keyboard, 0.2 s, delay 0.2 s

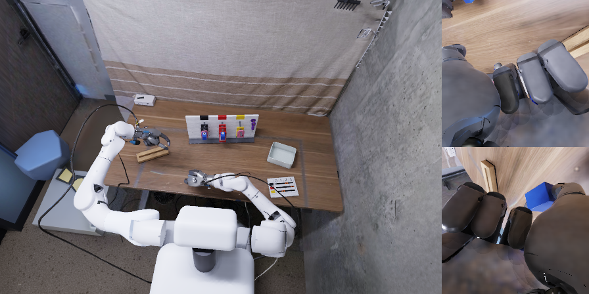R -140 1307 599, -20 89 41, 91 32 -25, 33, tips -23 -143 236, -20 -181 236, -4 -138 138, 19 -142 130, 32 -145 124. L -279 1128 715, 56 68 -47, -2 58 81, 52, tips -54 137 231, -52 198 232, -18 138 131, 4 142 127, 23 144 123. Camera 1394, 1 84 54, 100 -2 0

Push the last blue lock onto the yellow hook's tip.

R> d15 r7 w3 k5 e2 j7 x33 L> z2
